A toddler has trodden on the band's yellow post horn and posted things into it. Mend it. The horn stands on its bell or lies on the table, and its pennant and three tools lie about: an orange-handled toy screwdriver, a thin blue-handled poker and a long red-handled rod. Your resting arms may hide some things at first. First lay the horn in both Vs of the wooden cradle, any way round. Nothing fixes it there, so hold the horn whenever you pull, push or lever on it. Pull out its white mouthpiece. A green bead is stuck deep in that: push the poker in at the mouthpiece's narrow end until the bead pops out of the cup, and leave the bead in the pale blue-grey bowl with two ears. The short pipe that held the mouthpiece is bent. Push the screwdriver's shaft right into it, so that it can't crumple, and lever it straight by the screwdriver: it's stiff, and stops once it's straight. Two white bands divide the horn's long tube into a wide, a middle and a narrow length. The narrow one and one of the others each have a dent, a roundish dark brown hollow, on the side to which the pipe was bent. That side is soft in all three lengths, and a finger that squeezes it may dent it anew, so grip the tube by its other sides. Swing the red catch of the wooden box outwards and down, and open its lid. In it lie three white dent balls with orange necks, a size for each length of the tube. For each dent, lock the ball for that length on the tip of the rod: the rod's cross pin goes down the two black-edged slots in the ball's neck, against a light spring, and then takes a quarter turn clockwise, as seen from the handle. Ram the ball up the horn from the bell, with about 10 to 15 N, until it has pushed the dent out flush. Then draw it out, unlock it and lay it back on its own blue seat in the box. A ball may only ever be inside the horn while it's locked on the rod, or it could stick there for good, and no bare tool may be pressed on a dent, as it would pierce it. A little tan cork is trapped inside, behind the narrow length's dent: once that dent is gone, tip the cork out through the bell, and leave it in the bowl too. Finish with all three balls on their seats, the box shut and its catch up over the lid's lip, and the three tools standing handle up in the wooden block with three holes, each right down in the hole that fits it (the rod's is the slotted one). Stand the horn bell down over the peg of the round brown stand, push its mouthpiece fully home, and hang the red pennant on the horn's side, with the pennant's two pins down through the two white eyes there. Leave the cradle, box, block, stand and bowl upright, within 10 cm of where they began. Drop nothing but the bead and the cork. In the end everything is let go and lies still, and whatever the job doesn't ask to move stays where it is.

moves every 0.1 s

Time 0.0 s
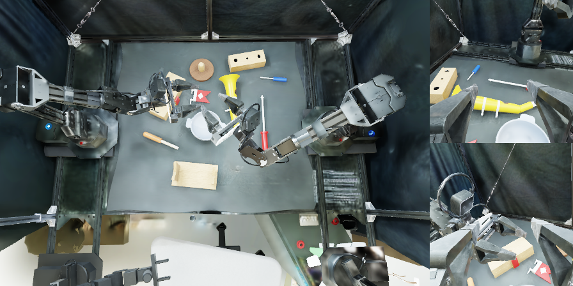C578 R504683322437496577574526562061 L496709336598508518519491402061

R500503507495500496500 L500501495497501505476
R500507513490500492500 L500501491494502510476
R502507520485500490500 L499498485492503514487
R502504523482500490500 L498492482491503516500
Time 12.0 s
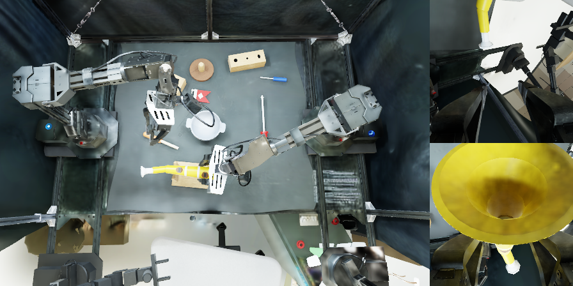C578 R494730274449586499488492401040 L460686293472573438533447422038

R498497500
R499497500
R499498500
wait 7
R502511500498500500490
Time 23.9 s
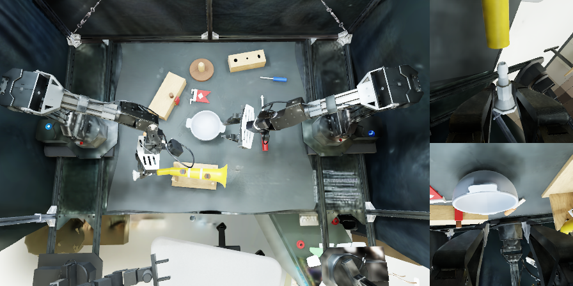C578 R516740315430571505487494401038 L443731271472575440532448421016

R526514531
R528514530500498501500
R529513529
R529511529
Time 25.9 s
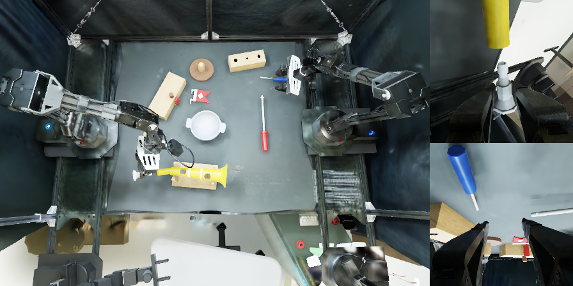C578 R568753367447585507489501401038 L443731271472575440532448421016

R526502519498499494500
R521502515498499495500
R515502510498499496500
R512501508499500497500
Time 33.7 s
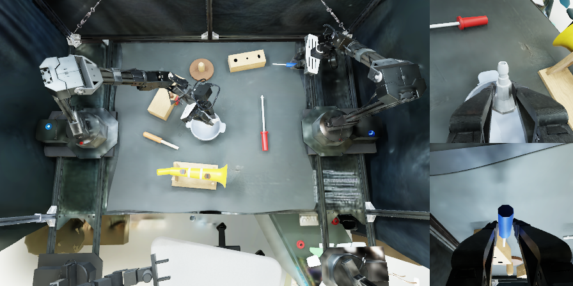C578 R588751386462592507490504401015 L507740321569552449456473414016

R480489482505495492490 L500511499
R482490482505495491490 L499506499
R481489480505496490490
R474486475506493488490
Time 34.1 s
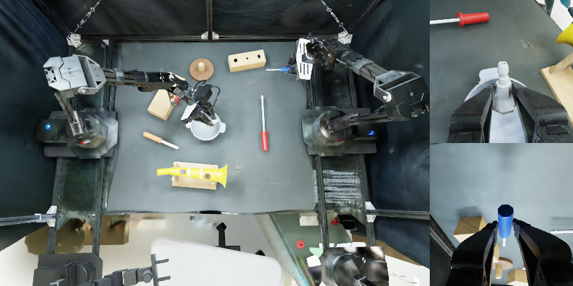C578 R581746378472595511494510401015 L507743321569551449457472414016

R480490481505494491490
R481490481505494491490
R480488481506495490490
R473485477506493488490
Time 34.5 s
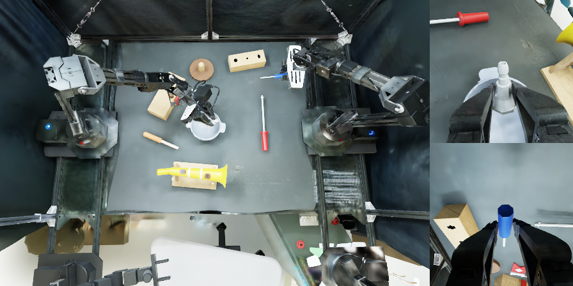C578 R572742368484597516501516401015 L507743321569551449457472414016

R478487486505494491490
R479486486506494491490
R477485484506495490490
R471483478507494488490
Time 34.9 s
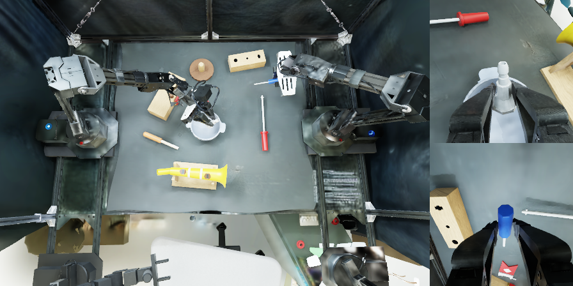C578 R565737361494598521509522403015 L507743321569551449457472414016

R477488484505495491490
R478487485506495491490
R475486483506496490490
R470483477507494488490
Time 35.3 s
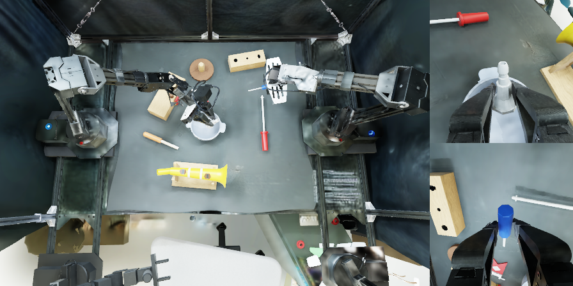C578 R557733354503596527516526405015 L507743321569551449457472414016

R477487483505495491490
R478487483506495491490
R475485482506496490490
R470483476507495489490
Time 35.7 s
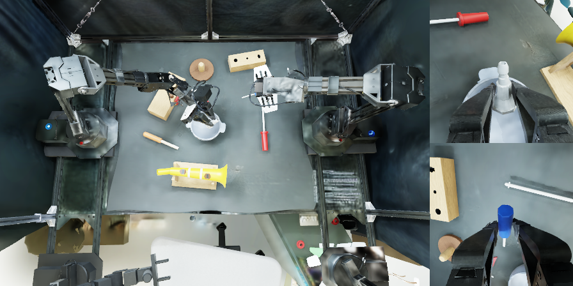C578 R550728346513594533524529408015 L507743321569551449456472414016

R476487482505496492490
R477486483506496492490
R474484482507496490490
R470482476507495489490
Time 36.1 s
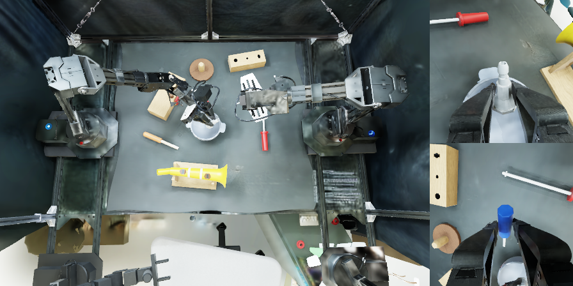C578 R542723339521589539533531411015 L507743321569551449456472414016

R477487481505497492490
R478486481506497492490
R476485482506497492490
R476485480506496491490
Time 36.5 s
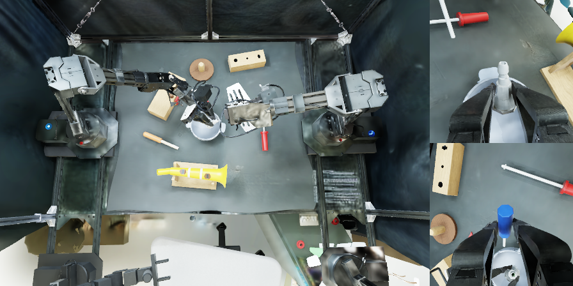C578 R534719332529584545539533414015 L507743321569551449456472414016

R479486482505496492490
R485489489504498495490
R488491491503498496490
R489492493503498497490
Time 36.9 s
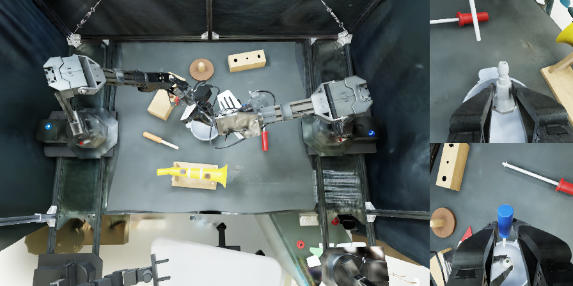C578 R530716327533580549544533416015 L507743321569551449456472414016

R489492492503498497490
R490492492503498498490
R492493494502499498490
R492493495502499498490
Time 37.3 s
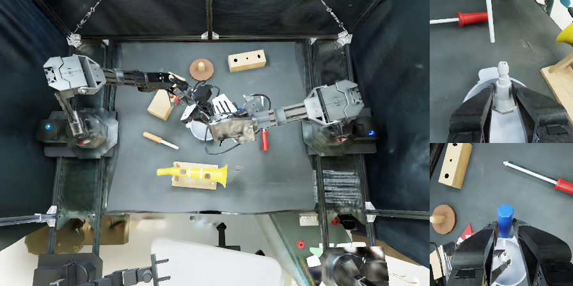C578 R527715325535578551546533418015 L507743321569551449456472414016

R493493495502499498490
R493493494502499498490
R494494496
R496496498
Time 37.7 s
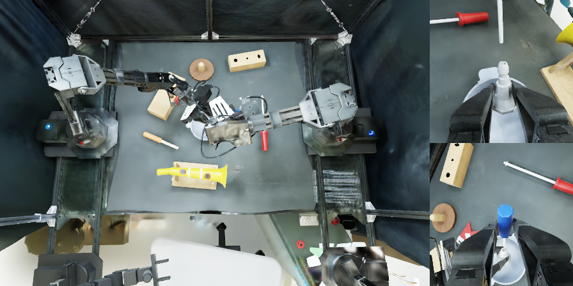C578 R526714323537577552548533418015 L507743321569551449456472414016

R497496500
R498496500
R498497500
R498496500
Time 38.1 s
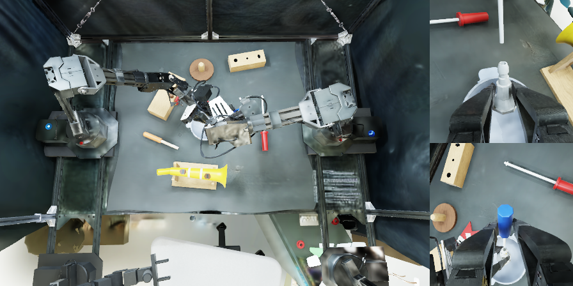C578 R525714323537577553548533419015 L507743321569551449456472414016

R498498499
R499498499
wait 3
R498503500
R497506500
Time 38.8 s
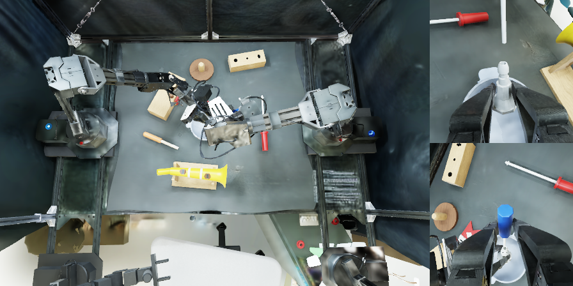C578 R525713323537576553548533419015 L507743321569551449456472414016

R496507500501500500490
R495508500
R495508500
R495508499500500500490
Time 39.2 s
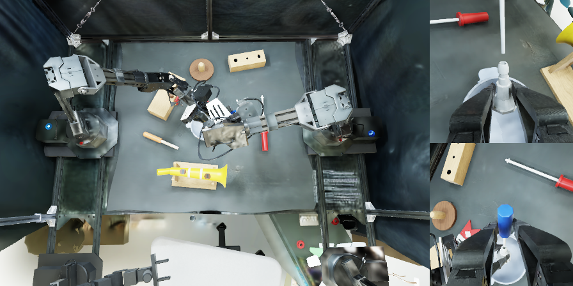C578 R524716323537576554549533419015 L507743321569551449456472414016

R496506499
R498504500
hold
hold
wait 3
